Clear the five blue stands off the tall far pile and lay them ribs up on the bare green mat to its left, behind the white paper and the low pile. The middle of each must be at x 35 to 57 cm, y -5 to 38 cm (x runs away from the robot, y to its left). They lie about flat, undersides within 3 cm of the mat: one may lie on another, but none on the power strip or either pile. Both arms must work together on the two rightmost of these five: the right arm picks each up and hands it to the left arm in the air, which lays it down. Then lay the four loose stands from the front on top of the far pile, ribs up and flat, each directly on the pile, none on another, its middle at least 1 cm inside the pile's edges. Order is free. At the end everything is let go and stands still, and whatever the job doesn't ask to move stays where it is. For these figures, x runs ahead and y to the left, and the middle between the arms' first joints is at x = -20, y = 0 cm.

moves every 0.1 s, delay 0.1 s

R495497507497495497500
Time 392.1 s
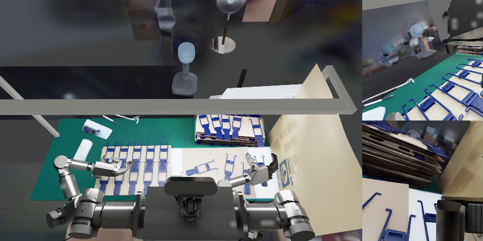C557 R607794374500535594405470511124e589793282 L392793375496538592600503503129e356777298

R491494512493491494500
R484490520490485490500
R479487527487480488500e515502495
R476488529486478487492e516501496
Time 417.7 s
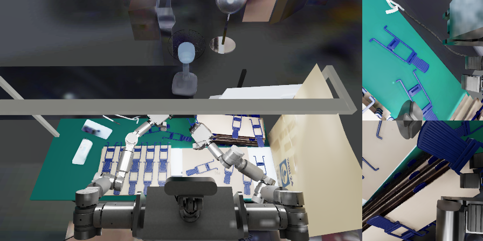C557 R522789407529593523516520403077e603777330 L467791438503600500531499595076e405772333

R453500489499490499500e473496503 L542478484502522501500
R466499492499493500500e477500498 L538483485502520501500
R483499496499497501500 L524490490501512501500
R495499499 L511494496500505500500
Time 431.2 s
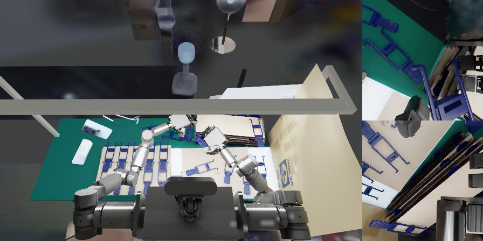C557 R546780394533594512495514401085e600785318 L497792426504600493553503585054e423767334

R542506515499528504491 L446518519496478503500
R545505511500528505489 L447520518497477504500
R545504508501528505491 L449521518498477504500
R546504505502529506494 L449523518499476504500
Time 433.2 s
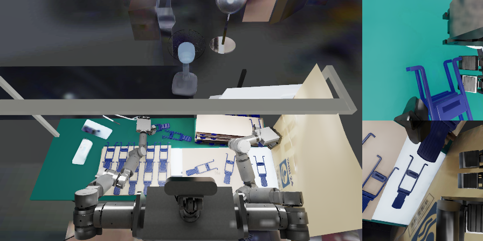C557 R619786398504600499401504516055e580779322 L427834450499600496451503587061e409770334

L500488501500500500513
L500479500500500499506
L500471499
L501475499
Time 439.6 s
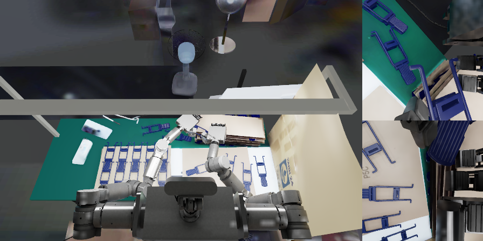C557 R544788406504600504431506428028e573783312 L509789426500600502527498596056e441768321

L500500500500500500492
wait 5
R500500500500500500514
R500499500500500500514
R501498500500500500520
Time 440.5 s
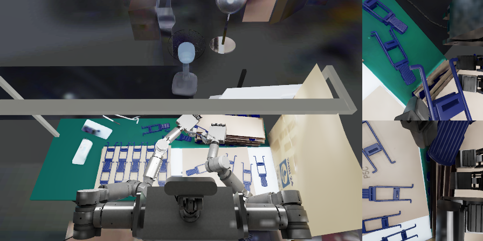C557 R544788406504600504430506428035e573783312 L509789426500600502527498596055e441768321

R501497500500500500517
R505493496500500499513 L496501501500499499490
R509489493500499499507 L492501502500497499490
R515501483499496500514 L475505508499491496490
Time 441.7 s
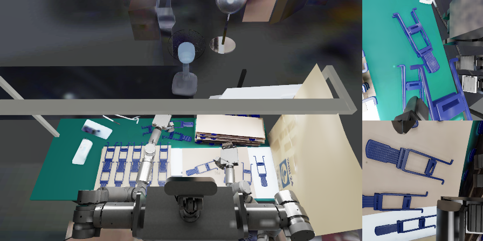C557 R565812377516599500444509418103e600794277 L466802440512599499479504598055e431776318

R511536456493502484500e489493458 L444529517499487505490
R506525467494502489500e483492464 L444530516499488505490
R503515477495501493500 L445529514500489506490e457495521
R502506490498501496500 L449529512500490507490e462491521
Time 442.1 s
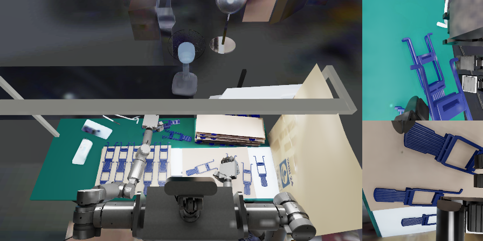C557 R569825361533594491444512418103e598791262 L443815447506600499461503592055e417777324

R501502497e488495487 L453528510500491506490
Re486494485 L471524506500496504490
L487520503500499503490
L494513502
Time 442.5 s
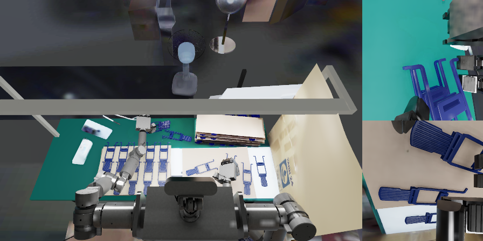C557 R569826359535593490444513418104e594790258 L428827450501600499452502588055e406773331

L498507501
Re488494488 L500503501500500500514
Re486493487 L500500501500500500512
L500498501500500500526
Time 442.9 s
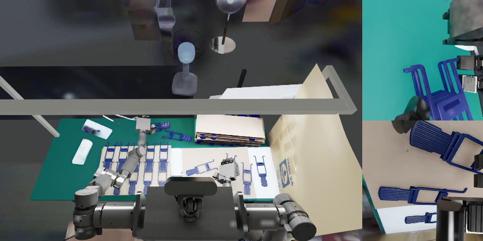C557 R569826359535593490444513418104e592789256 L427830451499600499452501588056e406771334

L500497502500500500515
L499488501500500500513
Re487494489 L499480501500500500508
Re487493489 L500474498
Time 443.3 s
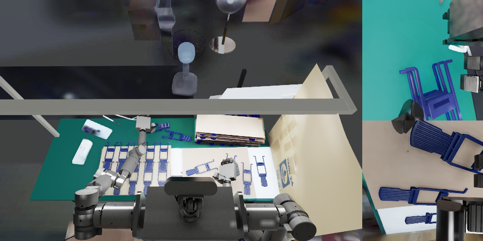C557 R569826359535593490444513418104e591788255 L427825452498600500452499588073e407772332

L499469496
L493472483501499498500
L487471474502499498500
Re489494492 L483476467502499498507
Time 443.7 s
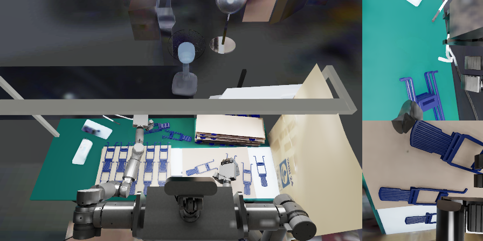C557 R569826359535593490444513418104e588787253 L424811448496600501452497588075e416778322

Re489494492 L482476463503499497507
L481478462502499498507
L481479464501499500505
L486486475
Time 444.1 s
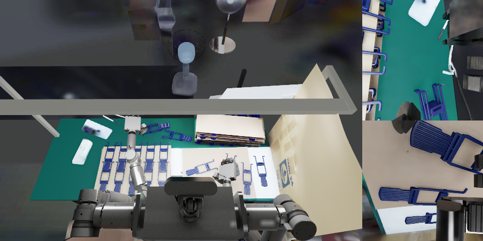C557 R569826359535593490444512418104e586786251 L416799434499600506451494587082e441776309

L492492485501500500500
Re492496495 L497496493e498504494
Re493496495
hold
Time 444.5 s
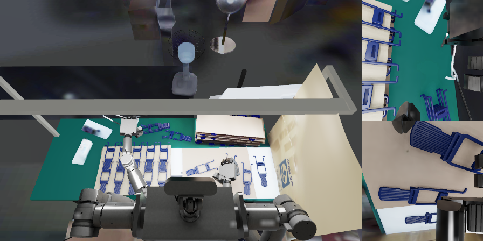C557 R569826359535593490444513418104e585785250 L412796428499600507450494586083e445775306

hold
hold
R499504497
R500509494
R500514494
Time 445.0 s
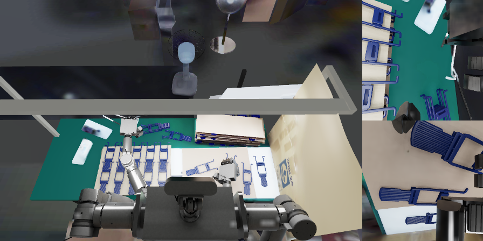C557 R569827359535593490444513418104e585785250 L412796428499600507450494586083e445775306

R500516495
R500512498500500500493
R500508501500500500493
R499505502500500500490
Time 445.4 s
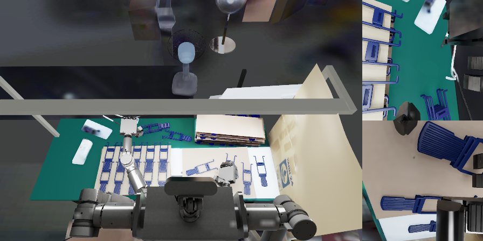C557 R568833357534593490444512418096e586785249 L412796428499600507450494586083e445775306

R499502502500499500489
R500501501500500500491e495498497
R500501500500500500490e494497497
hold
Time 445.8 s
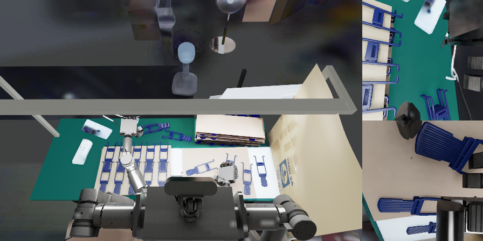C557 R569834358535593491444513418076e585785250 L412796428499600507450494586083e445775306

R500501500500500500506
hold
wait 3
R500494500
R500489500
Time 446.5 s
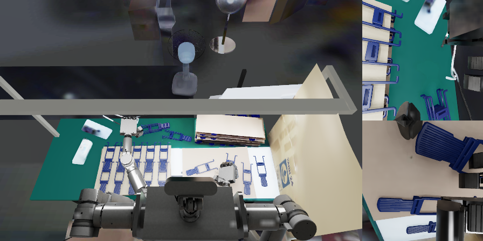C557 R569833358535593491444513418075e585785249 L412796428499600507450494586083e445775306

R505483498504501500500
R509479496507502500500
R518474496513504498500
R525471497517506497500
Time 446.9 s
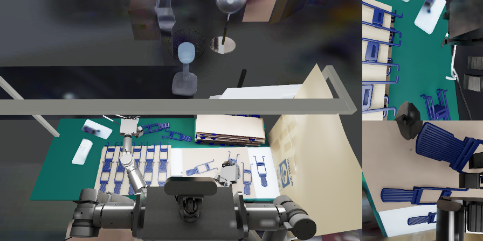C557 R571826357534594498442519421075e586784246 L412796428499600507450494586083e445775306

R528463508517508496500
R527456518515509497500
R522454530510507498500e481502511
R517457537505506499500e468502517
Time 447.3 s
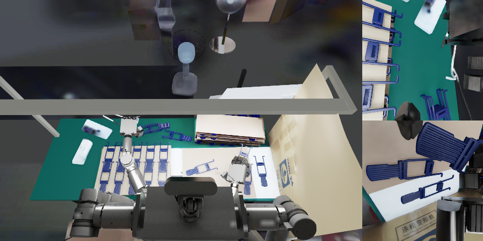C557 R583810362539591514435538434075e589784247 L412796428499600507450494586083e445775306

R511464540501503501500
R506470541498500501500
R502477538496498502500
R500483534496497503500
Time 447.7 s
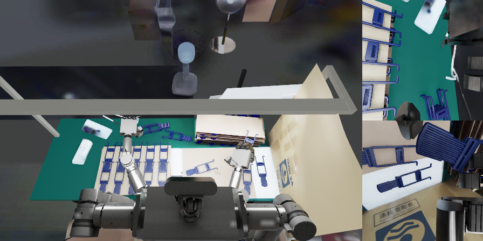C557 R587795378541590512434539436075e577786258 L412796428499600507450494586083e445775306

R499487532495495502500
R498488532494494502500e514514547
R497490533494493503500e524515553
R498492533493492501500
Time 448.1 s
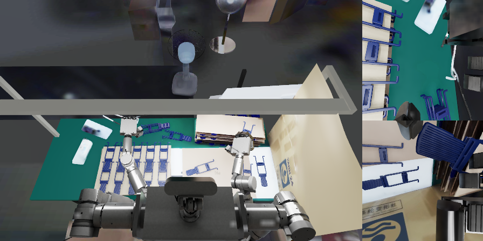C557 R587790392539592507438531428075e576789275 L412796428499600507450494586083e445775306

R497494534492490501500
R496495534492489501500
R496497533491489501500
R497499532491488501500
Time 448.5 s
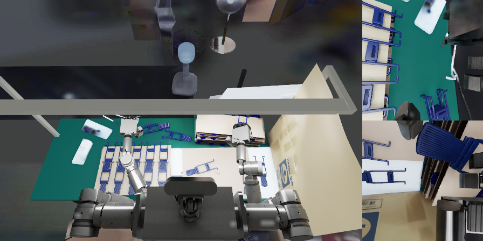C557 R586788406537593501449521416075e587790297 L412796428499600507450494586083e445775306

R498505523494491501500e534492535
R499511515496494500500e525495518
R501511507498497499500
R501509502
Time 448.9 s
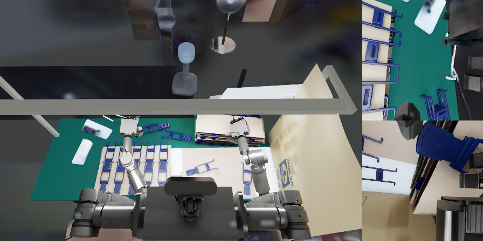C557 R585792414537593496459512410075e599788310 L412796428499600507450494586083e445775306

R500506500
R500503500
hold
hold
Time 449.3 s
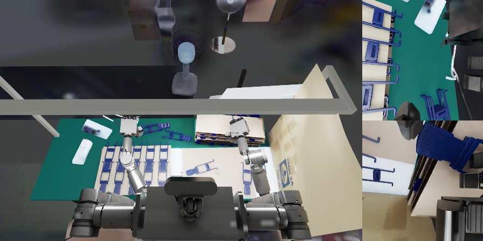C557 R585793415537593497460513409075e599788309 L412796428499600507450494586084e445775306

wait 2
R500500501500500500515
R500500502500500500515
R501498502500500500520
R500496502500500500516
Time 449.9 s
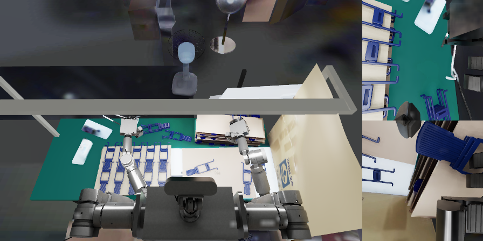C557 R585793415537593497460513409088e599788310 L412796428499600507450494586084e445775306

R501490499500501500513
R503483497499502499507
R509482489498508496500
R516484480497513493500
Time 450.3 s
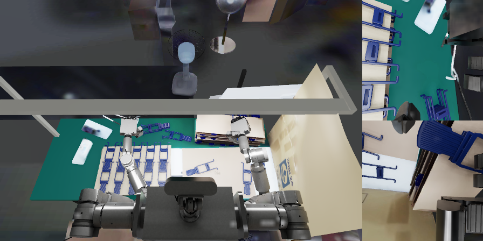C557 R587789414539592494457513411103e597787312 L412796428499600507450494586084e445775306

R518492472497515491500e478500496
R517498469498516489500e481503489
R514506465500515487500
R509512464502513488500
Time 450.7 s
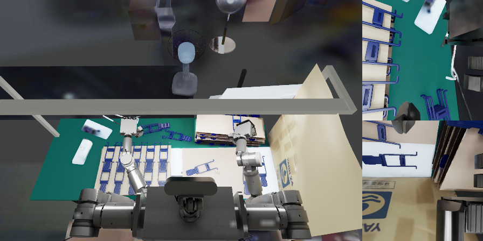C557 R594786402549585482440518422103e589788308 L412796428499600507450494586084e445775306

R504521460503508488500
R500527458505505489500
R498533455506501493500
R497536453505498495500
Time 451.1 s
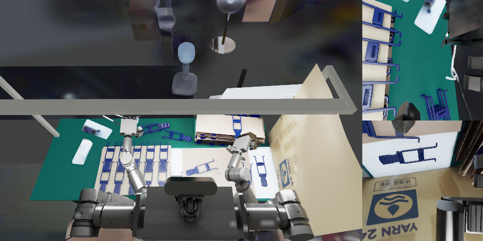C557 R595796385559579481435532431103e588792289 L412796428499600507450494586084e445775306

R498538451503495500500
R500539451502493504500
R504537450500492509500
R506534449498491512500e542479441
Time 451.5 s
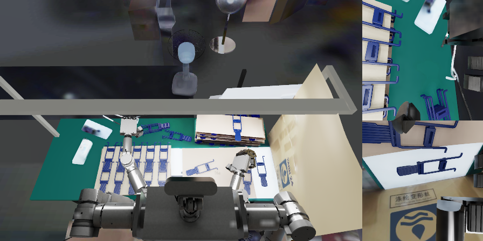C557 R594812364556582490439533428104e602791265 L412796428499600507450494586084e445775306

R510530452496492514500e542473446
R511527455494493515500
R509518469496495511500
R506510482497496506500
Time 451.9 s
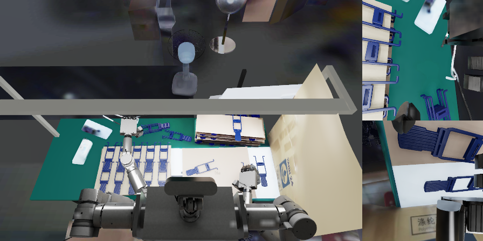C557 R598824345538592490441516421104e619782245 L412796428499600507450494586084e445775306

R503504492499498503500
R500502497e499497495
R500500500e496499496
hold
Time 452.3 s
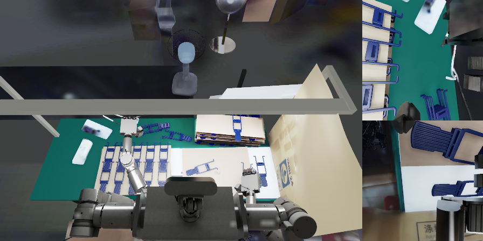C557 R599826342535593490443513419104e625778242 L412796428499600507450494586084e445775306

hold
hold
R499506498
R498511495
R499514494
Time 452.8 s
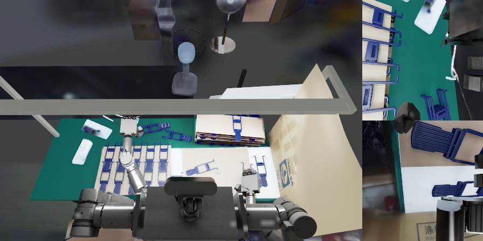C557 R598827342534593490443513419104e624778242 L412796428499600507450494586084e445775306

R499516495500499499500
R499513497499499499496
R500509500
R500505502500500500488
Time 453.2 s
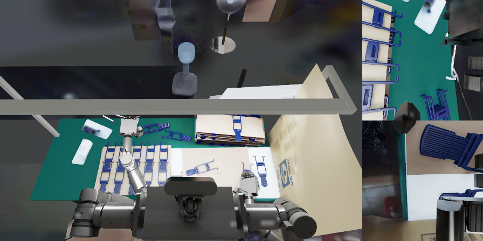C557 R598833340535593490444512418101e624778242 L412796428499600507450494586084e445775306

R500503502500500500489
R500501501500500500490
R499500501500500500488
hold
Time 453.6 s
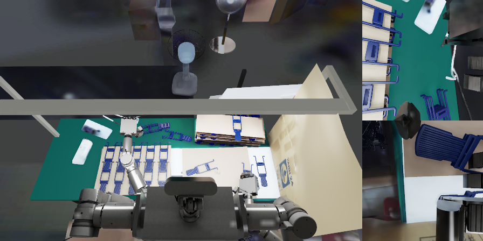C557 R598834340535593490444512418077e624778243 L412796428499600507450494586084e445775306

R500500500500500500506
hold
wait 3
R500495500
R501489500
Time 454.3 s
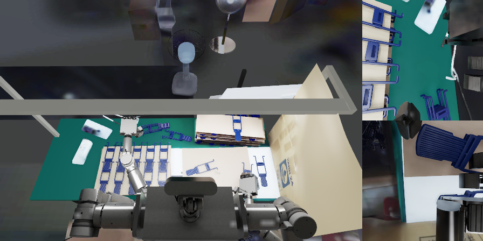C557 R598833341535593490444513418076e624778243 L412796428499600507450494586084e445775306

R503481506505502499500
R505475512510503498500
R509470523516505498500
R512466532521506498500
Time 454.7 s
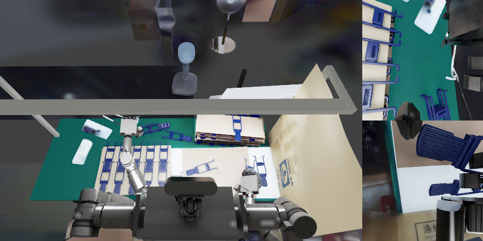C557 R599825344536593499442522422076e622779242 L412796428499600507450494586084e445775306

R509461540520507497500
R505458544517508498500
R497458547512508501500e464521527
R491459548508507502500e457521532
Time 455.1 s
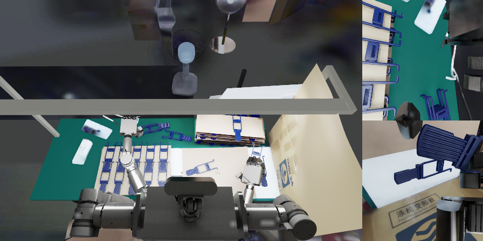C557 R602808361540590519435542437076e614785251 L412796428499600507450494586084e445775306

R483463548504505503500
R478466547500503503500
R472471546496500504500
R468476546494498504500
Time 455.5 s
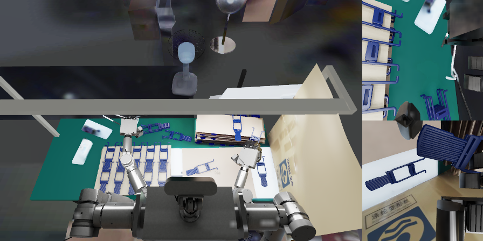C557 R595794381540590518430542443076e596792268 L412796428499600507450494586084e445775306

R464481545492496504500
R461486542490494503500
R457491541488492502500
R455495540487490501500
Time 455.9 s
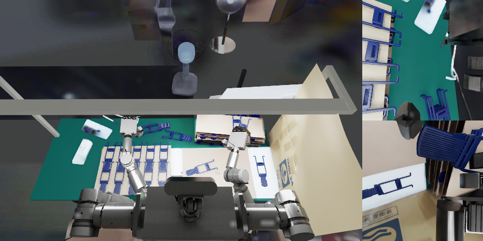C557 R580787400536593508434532432076e580790291 L412796428499600507450494586084e445775306

R454501537487488501500
R455504534487487500500
R466509525490490499500e501485538
R476513517493493500500e507490527
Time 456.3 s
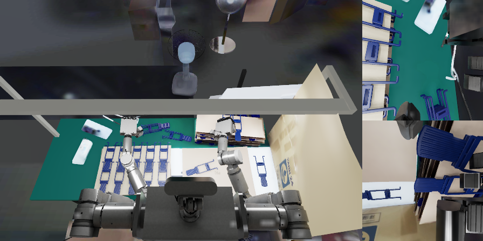C557 R561788415536593496446517417076e573783309 L412796428499600507450494586084e445775306

R490514508497496499500
R497511503
R500506501
R500503500
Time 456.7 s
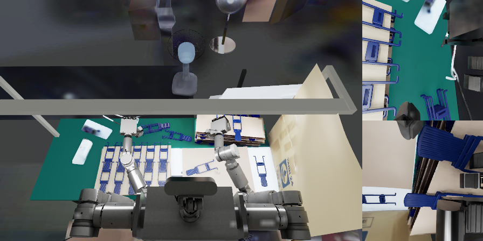C557 R557793418537593493451513414076e575781315 L412796428499600507450494586084e445775306

Re505500504
Re505500505
hold
hold
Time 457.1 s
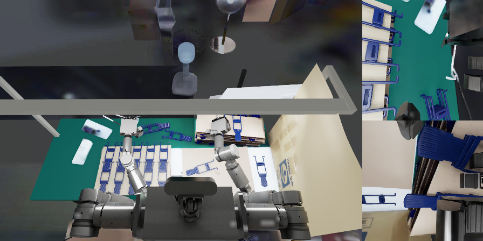C557 R557793418537593494451514414076e577781316 L412796428499600507450494586084e445775306

hold
R500500501500500500516
R500499502500500500516
R501498502500500500520
R500497501500500500516
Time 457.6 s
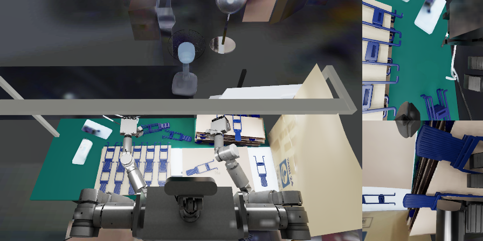C557 R557793418537593494451514414089e577781316 L412796428499600507450494586084e445775306

R498490499500500500513
R496484496501499501507
R484487484504495504494e506507492
R473493472506492506492e510515479
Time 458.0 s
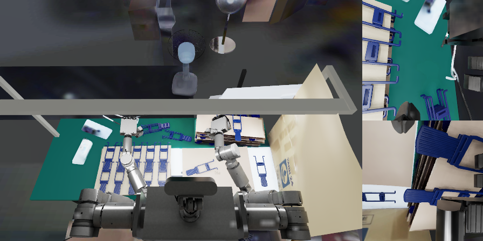C557 R555788417536593496452515414102e577782315 L412796428499600507450494586084e445775306

R466506463507490507488
R461514458507488508489
R460524458504487507488
R460530461503488507488
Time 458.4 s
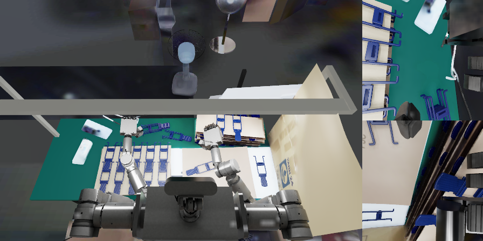C557 R540791401524597510464518408075e581789302 L412796428499600507450494586084e445775306

R462536463501488507491
R464540465499488506490
R466544468496489506500e502503466
R467545470495490506500e497500468
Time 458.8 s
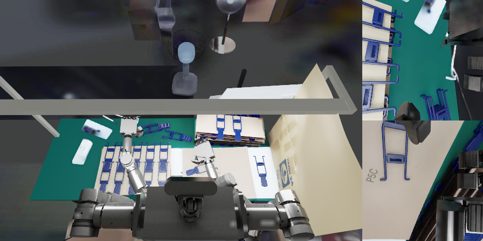C557 R523807386511598513479515404055e586792288 L412796428499600507450494586084e445775306

R468544470494490506500
R471543471494489505500
R480530479495492503500
R488519486497495501500e496499491
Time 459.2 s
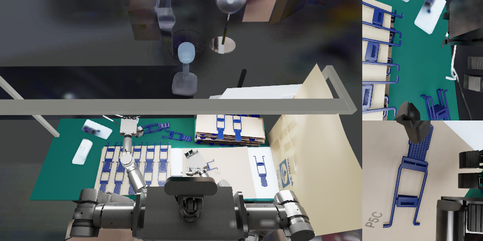C557 R510825374501600506492506400055e586793279 L412796428499600507450494586084e445775306

R494508493e495498491
R498502498
hold
hold
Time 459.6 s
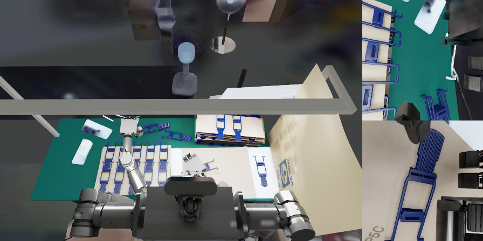C557 R508828371500600503495503400055e587793278 L412796428499600507450494586084e445775306

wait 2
R502506499500494500500
R504511498500489500500
R504514498500488500500
R504517499500489500500
R502515500500493500494
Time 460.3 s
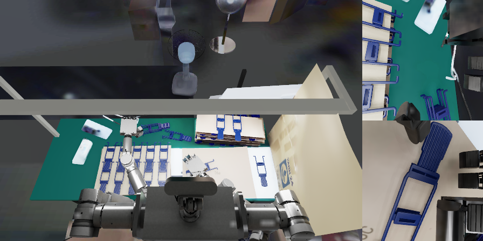C557 R509833371499600504510504401056e595794284 L412796428499600507450494586084e445775306

R500511501501498500494
R499507501500500500489e493500493
R498505500500500500490
R498503500500500500491
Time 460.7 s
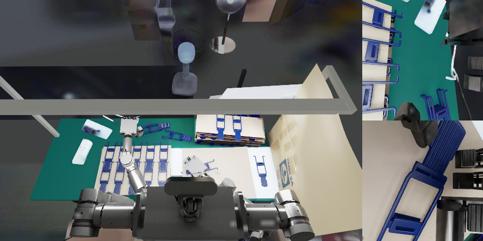C557 R509837371499600504513504401036e597794284 L412796428499600507450494586084e445775306

R499501500500500500486
hold
hold
hold
